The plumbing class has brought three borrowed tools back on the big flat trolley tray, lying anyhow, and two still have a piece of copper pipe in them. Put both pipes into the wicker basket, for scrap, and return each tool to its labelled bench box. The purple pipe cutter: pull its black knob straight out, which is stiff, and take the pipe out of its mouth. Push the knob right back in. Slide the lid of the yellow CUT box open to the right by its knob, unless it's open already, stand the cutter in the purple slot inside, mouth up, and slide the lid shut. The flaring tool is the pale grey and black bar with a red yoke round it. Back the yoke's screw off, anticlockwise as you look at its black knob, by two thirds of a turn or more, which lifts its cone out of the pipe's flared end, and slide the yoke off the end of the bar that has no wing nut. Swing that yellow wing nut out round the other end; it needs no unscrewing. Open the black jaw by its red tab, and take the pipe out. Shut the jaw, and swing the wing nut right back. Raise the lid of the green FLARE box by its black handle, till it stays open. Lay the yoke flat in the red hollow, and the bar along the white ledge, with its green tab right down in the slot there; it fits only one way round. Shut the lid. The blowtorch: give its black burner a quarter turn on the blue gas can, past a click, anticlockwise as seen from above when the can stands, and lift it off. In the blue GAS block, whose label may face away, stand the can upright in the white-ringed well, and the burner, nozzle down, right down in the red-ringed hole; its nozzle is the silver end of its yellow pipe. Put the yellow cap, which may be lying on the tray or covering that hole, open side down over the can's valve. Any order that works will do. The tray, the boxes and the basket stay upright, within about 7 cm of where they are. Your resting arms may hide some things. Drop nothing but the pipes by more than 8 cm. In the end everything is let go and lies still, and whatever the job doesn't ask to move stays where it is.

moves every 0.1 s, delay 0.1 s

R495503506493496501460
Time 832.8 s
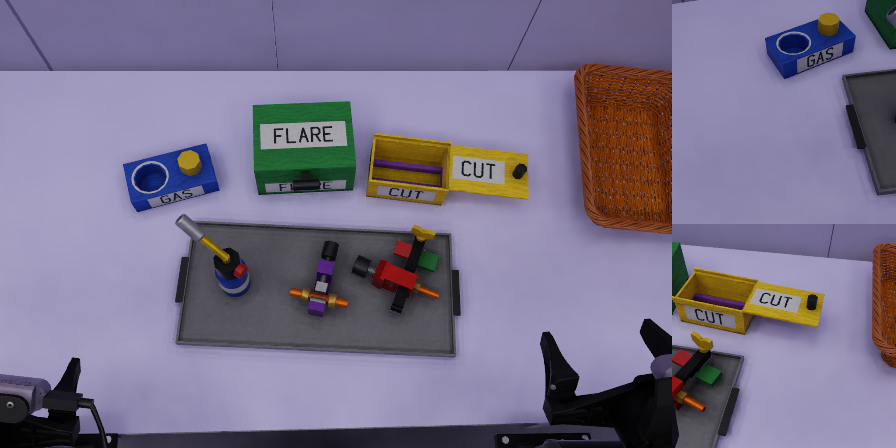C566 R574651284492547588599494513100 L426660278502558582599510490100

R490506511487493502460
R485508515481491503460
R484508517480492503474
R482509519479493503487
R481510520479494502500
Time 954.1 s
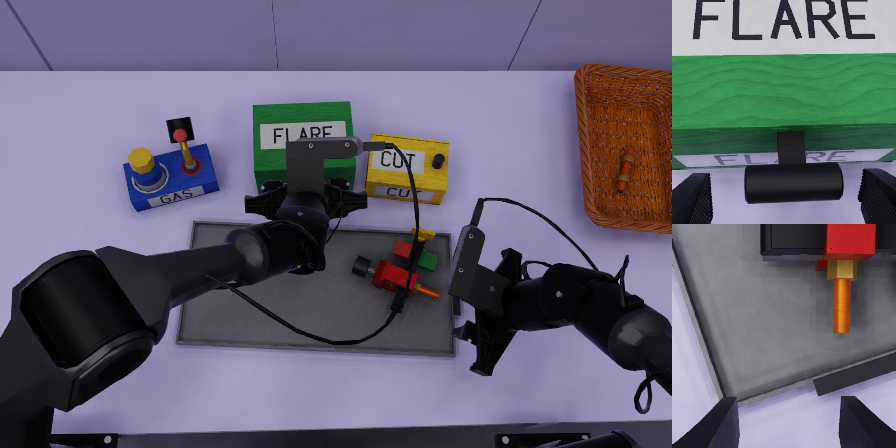C566 R552699299470595513534498594045 L496698349496575566600501505065

L503504507
L503502506
L503501505
L502501505
L502502505
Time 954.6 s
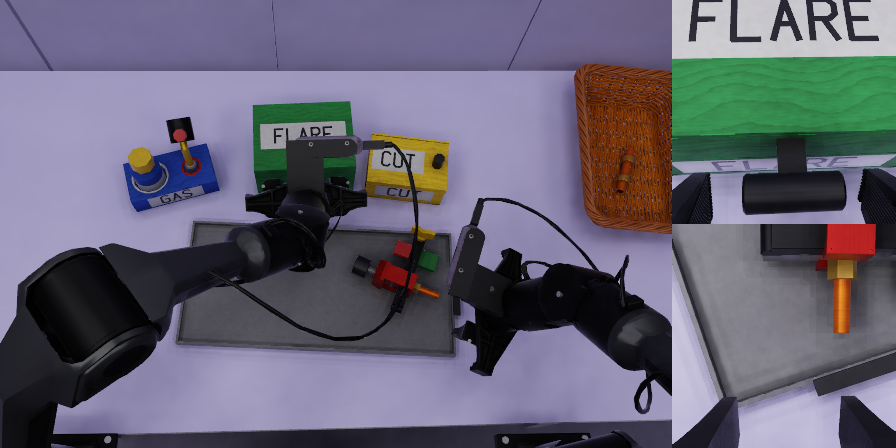C566 R552699299470595513534498594045 L497698350496575566600500505065

L502502503
L501501502
hold
hold
hold
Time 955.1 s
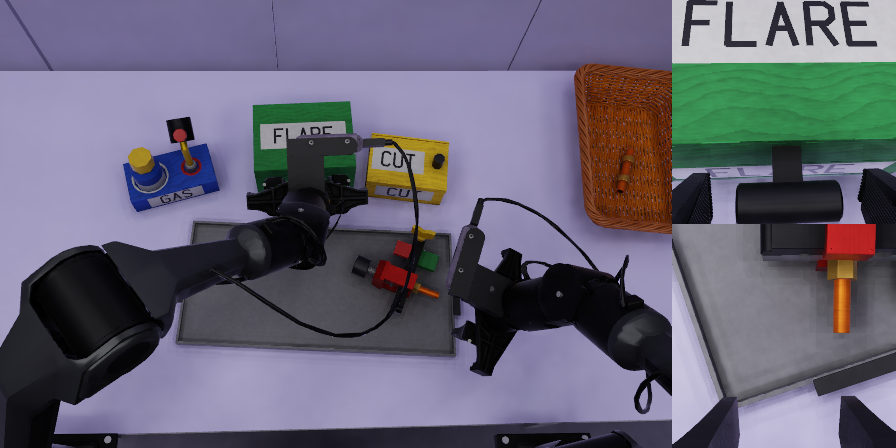C566 R552699299470595513534498594045 L497699351497575566600499506065

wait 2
L500499500500500499460
L500497500501500499460
L499498500501500500460
L499498500500500500461
L498479506502499500461
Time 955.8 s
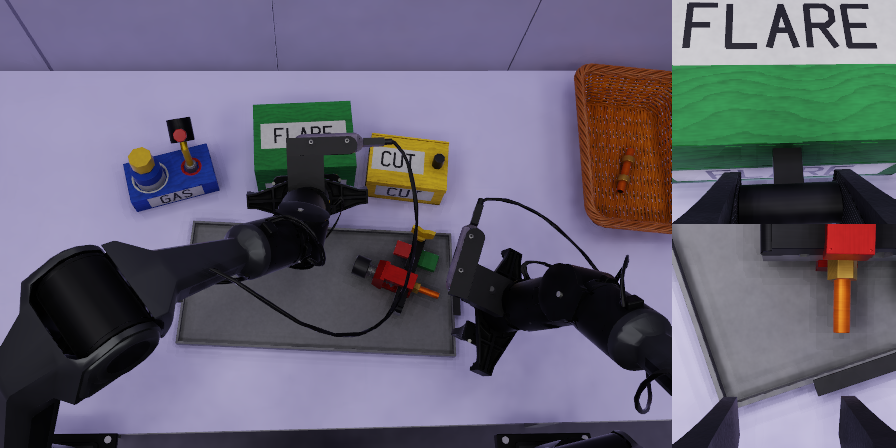C566 R552699299470595513534498594045 L497699351497575566600499505040

L498460513504500500461
L497446523506499500490
L495438531507499500490
L494443538507499500490
L493451541506500500490
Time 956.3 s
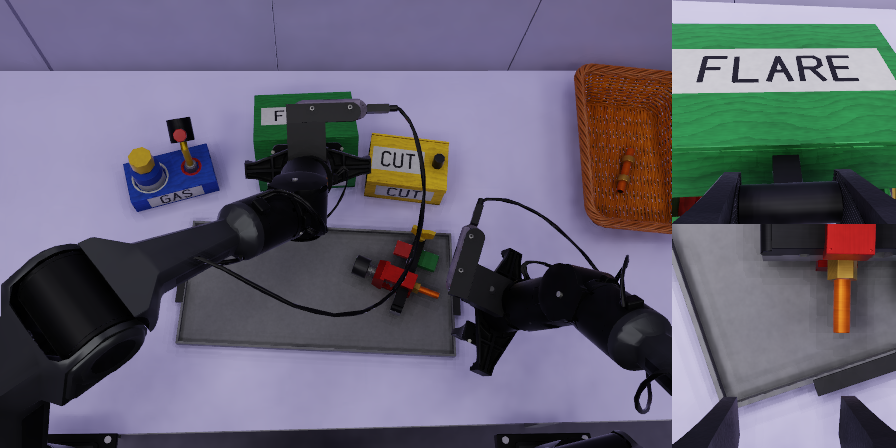C566 R552699299470595513534498594045 L497684359497571571600499505040

L494463541505500500490
L495475540504499500490
L495482534
L495488535502499500490
L495492535502499500490
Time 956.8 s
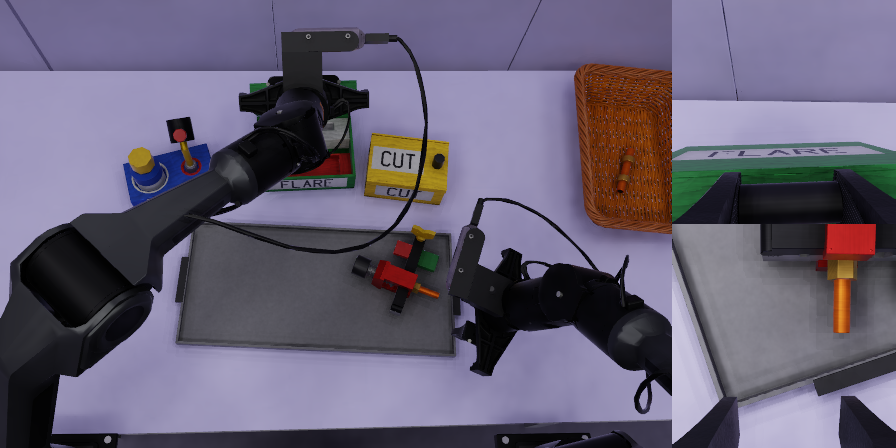C566 R552699299470595513534498594045 L496672377497565576600499505040

L495494533503499500490
L495497521
L495500517
L496501517500499500490
L496502517
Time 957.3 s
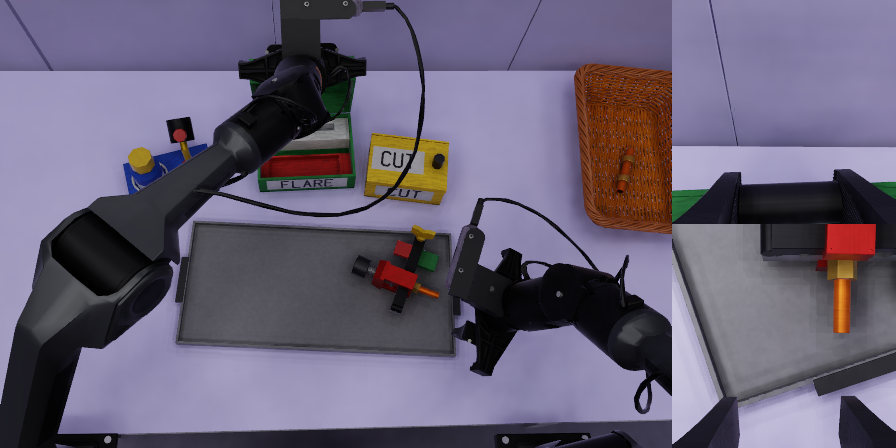C566 R552699299470595513534498594045 L495671388497562578600499505040

L496503514500499500490
L496503510
L496503509
L496503508500499500490
L496502508
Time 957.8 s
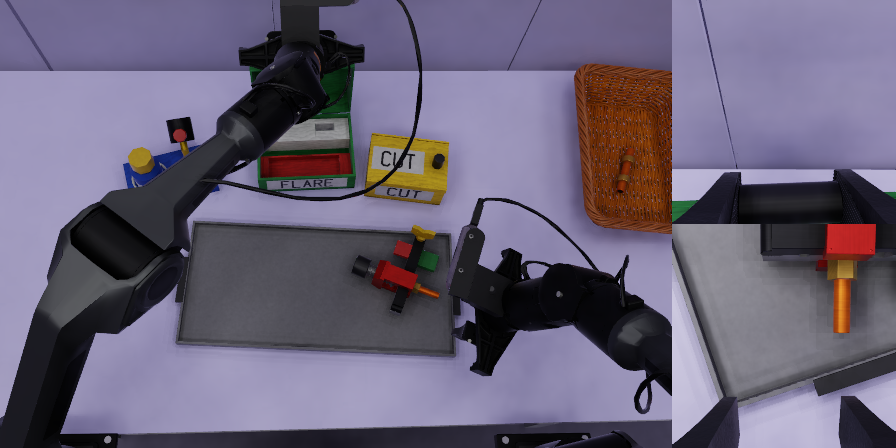C566 R552699299470595513534498594045 L494671394497561579600500505040

L496502508
L497502506
L497501503
L497501500
L497500499
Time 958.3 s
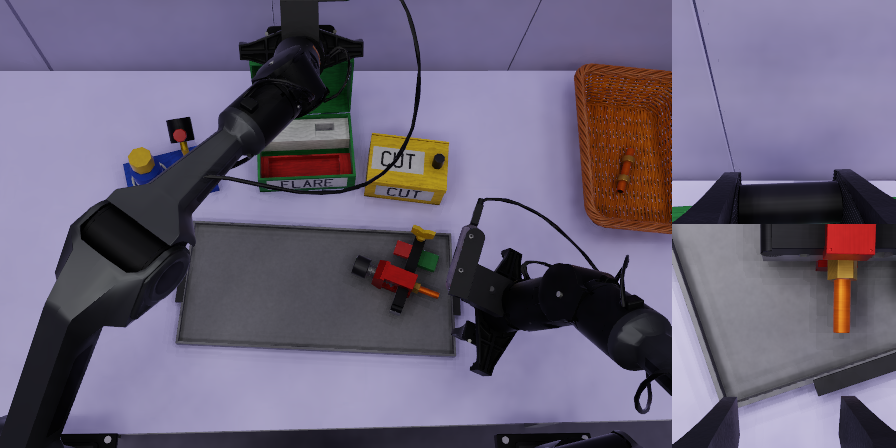C566 R552699299470595513534498594045 L494672397496560580600500505040

L497500499
L497501499
L497501499
L497500499
L497500499
L497500499
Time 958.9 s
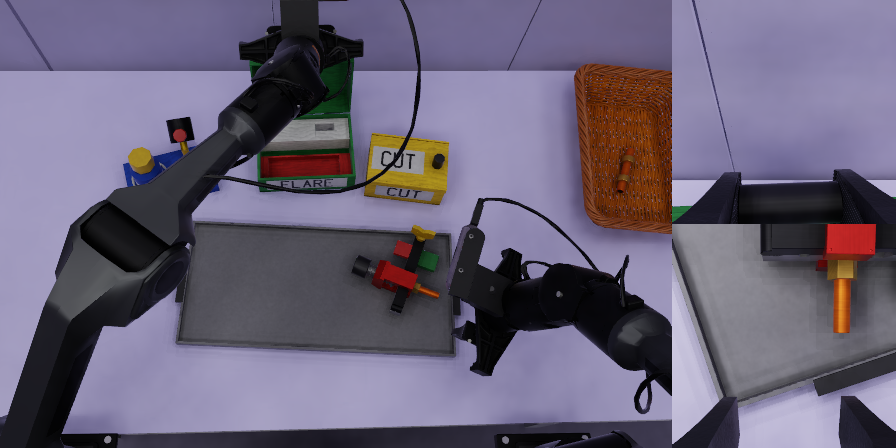C566 R552699299470595513534498594045 L494672397497560580600500505040

L498500499
hold
L499500500500499500521
L499500500500499500521
L499500500500499499517
L504498500
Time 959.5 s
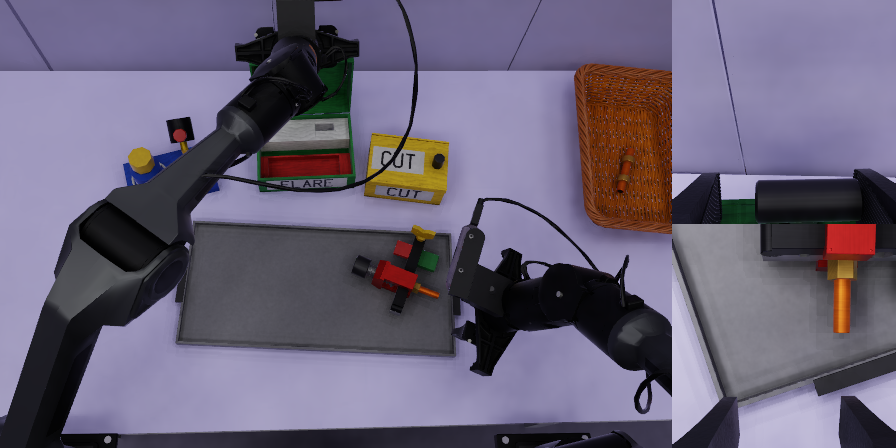C566 R552699299470595513534498594045 L492673396494562578600500507058

L506498500
L506498500
L505497501
R498496514 L504492493
R495491528 L503487485
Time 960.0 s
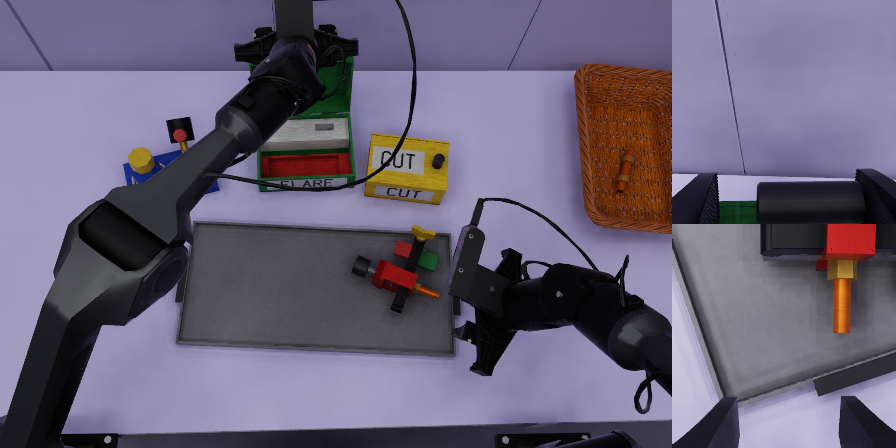C566 R552699299470595513534498594045 L492673397495562578600499507059

R495491529 L503487485
R494496532 L501485481
R495502531 L497487480
R495504531 L496488480
R498503522 L498491487
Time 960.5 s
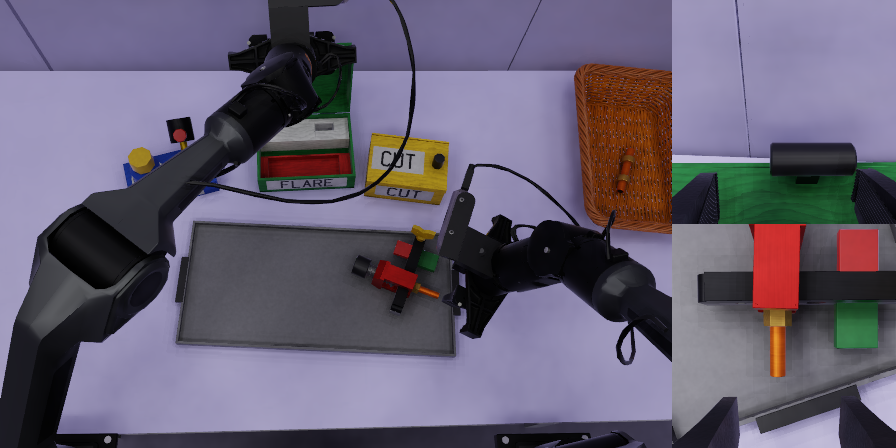C566 R549698311469594513534499594045 L491668389495562578600498508059

R498504518500500498500 L497494489
R499506516 L495497489
R498507516 L494498489
R498507515 L495497491
R498505514 L496496493
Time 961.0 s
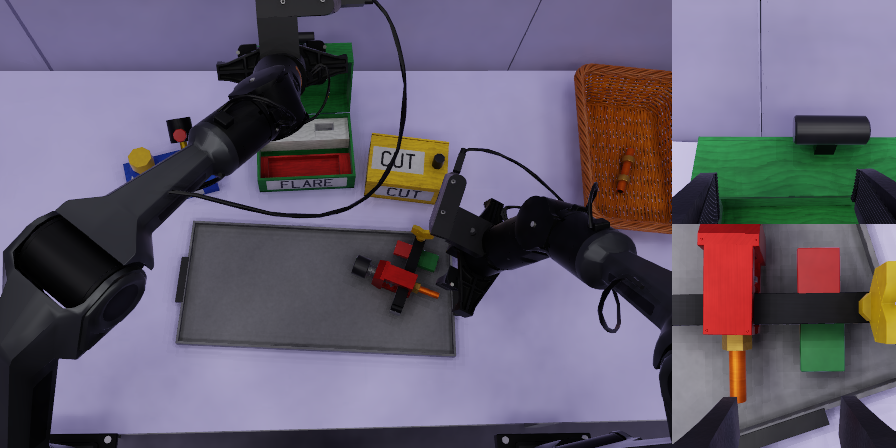C566 R548700317470595510535500594045 L488667384495562578600498508059

R499504514 L496497494
R499503514 L496497495
R499503514 L496498495
R498503514 L496497495
R498502511 L497497497
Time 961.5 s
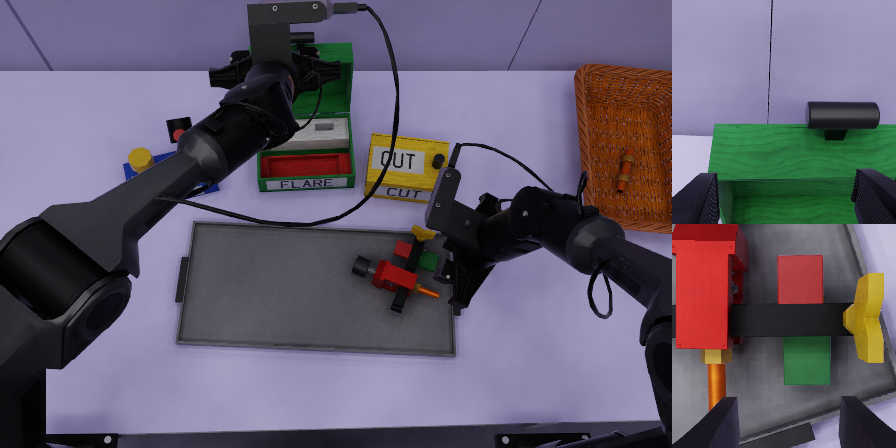C566 R547702320471595509534501594045 L486667382496562579600498507059

R499501509 L499498499
R499500507
R499499507
R499499507
R499499507
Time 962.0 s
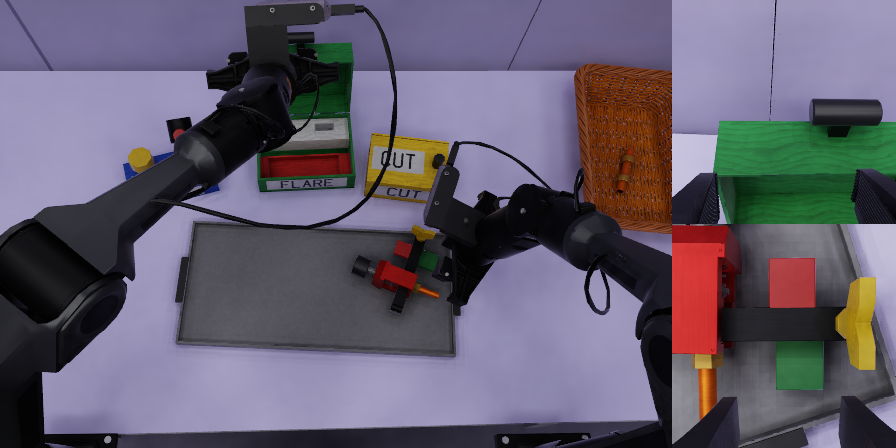C566 R547703321471595510534501594045 L486666381496561579600498507059

R500500505
R500500503
hold
hold
hold
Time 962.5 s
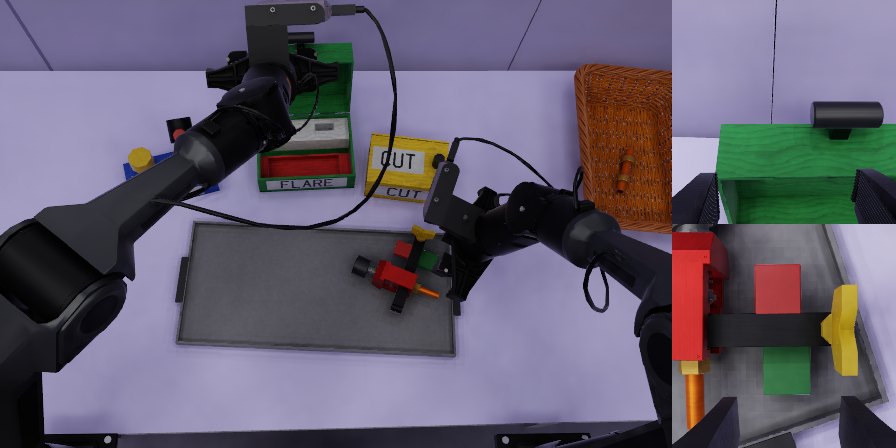C566 R547703323471595511535499594045 L486666381495561579600499507059

hold
R497508501
R494514502
R493517502
R494511500
R495510499
R495510497499500502500
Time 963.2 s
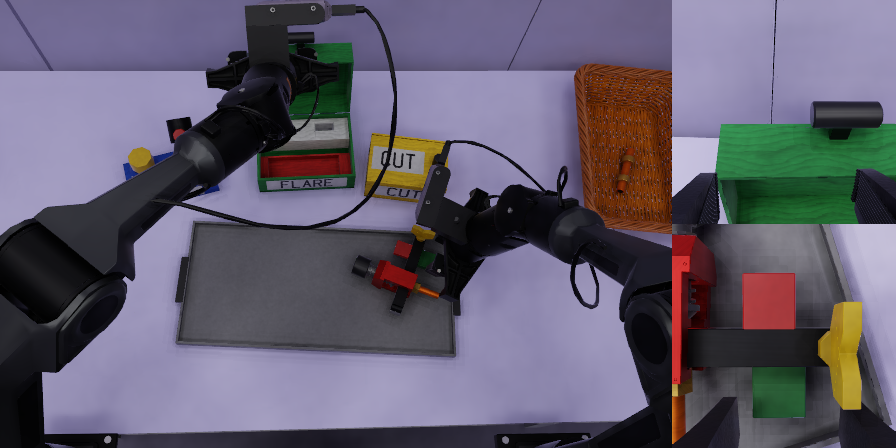C566 R545707324472595512533498594045 L486666381495561579600499507059

R495511497
R495510496
R496510496
R496510496
R496509496
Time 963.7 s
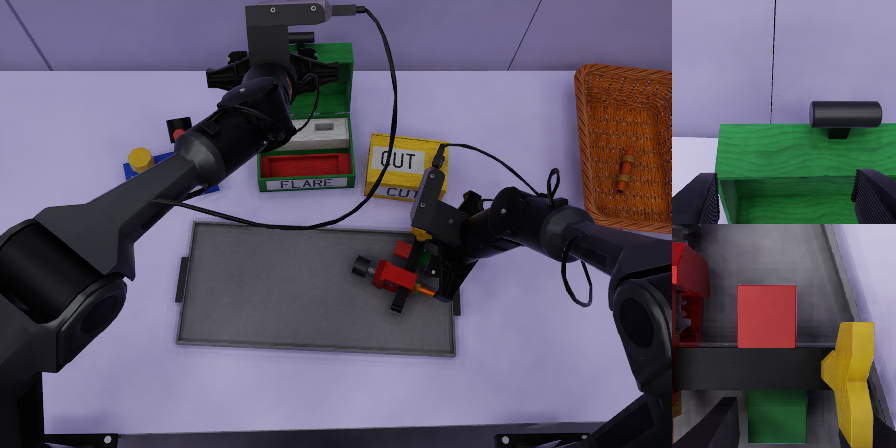C566 R544711325471595512533498594045 L486666381495561579600499507059

R498506496
R499503495
R499502495
R499502495
R499502495
R499502496
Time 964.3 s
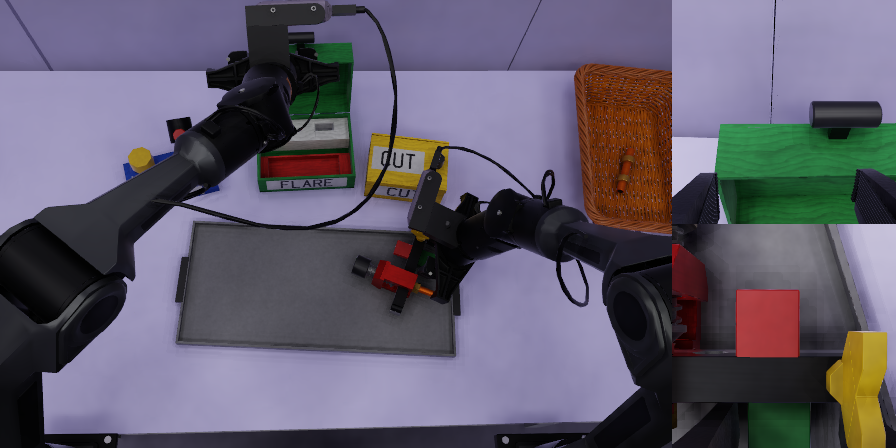C566 R543712325470595512533498594045 L486666381495561579600499507059

R500501497
hold
hold
hold
hold
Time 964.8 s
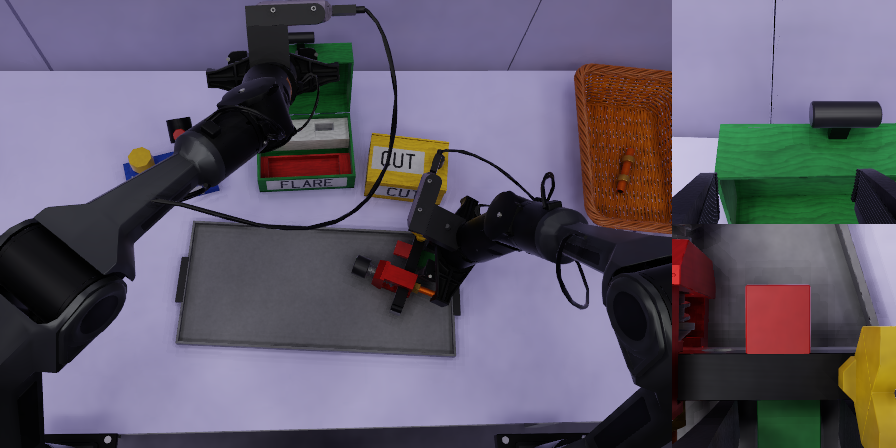C566 R543713324470595511534499594045 L486666381495561579600499507059

hold
R500500500500500500460 L500500500500500501490
R499500500500500500460 L499500500500500501490
R499500500500500500470 L499500500500500501495
R500500500500500500474 L499500500
R500500500500500500474
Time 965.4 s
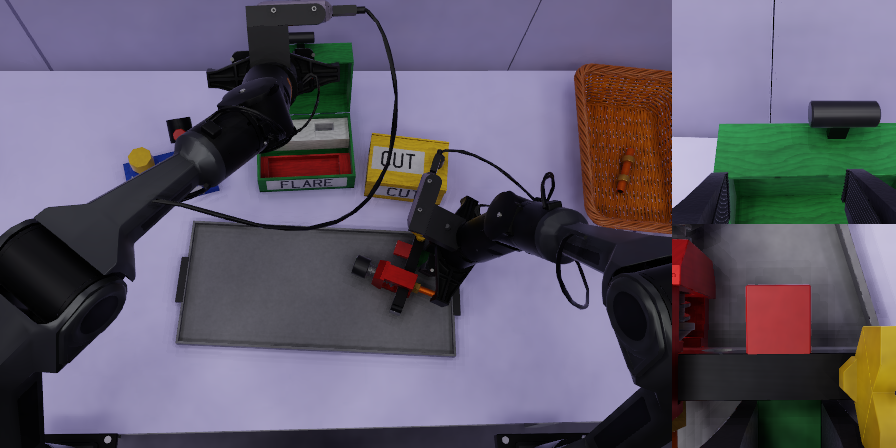C566 R543713324470595511534499594026 L486666381495561579600499507050

R500500500500500500474
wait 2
R500486500501500499490 L498483489500508500500
R500473500502500499490 L496466478500515500500
R500471501508499496490 L497458472500520500500
R499472503514498494490 L498459472500520499500
R498479504513498494490 L498473480500515499500
R496480508517498496490 L499480480499515498500
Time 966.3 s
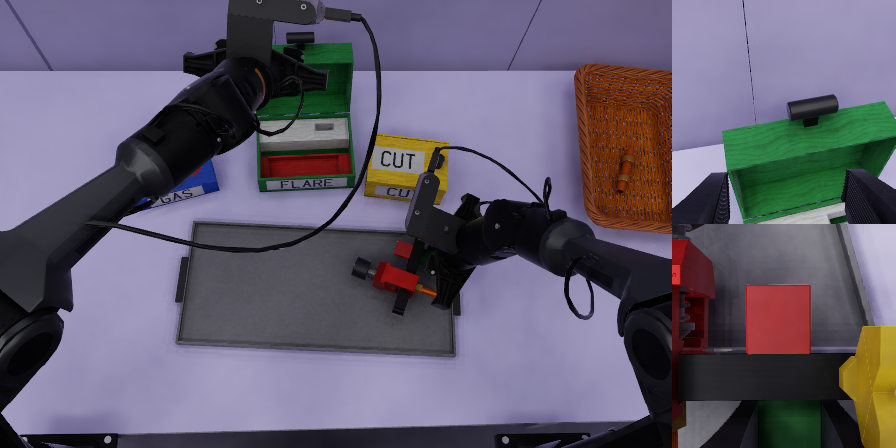C566 R543707322475595516530492595026 L485652372510561579599502485050

R493478511522497497490 L498481478499516498500
R485475513526496501490 L498480476499518498500
R478474514527494504490 L499478476500518498500
R469474514525493510490 L499481477501517498500
R462474514522492515490 L499483477500517498500
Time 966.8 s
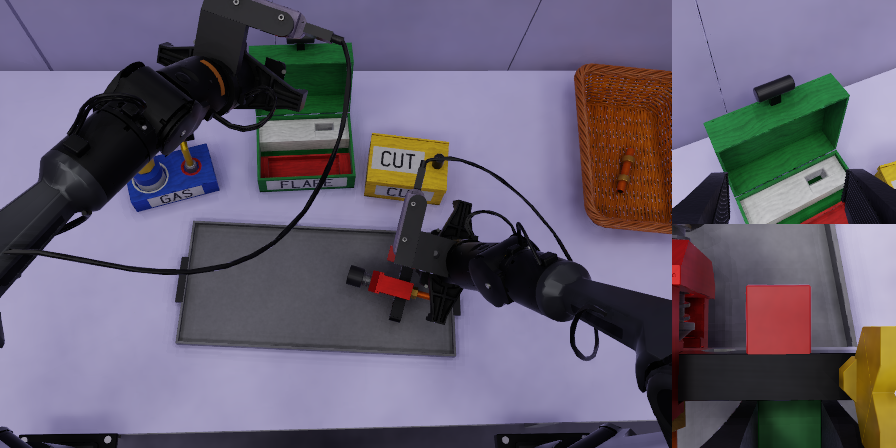C566 R540703321477590537522468592026 L483644362528563573593502462050

R455475513517492521490 L498487476500517498500
R451475512513491524490 L498489474500518499500
R449477509506491527490 L497493471499520499500
R448480505501489527490 L497495469499521499500
R451481504496490527490 L497500467499522498500
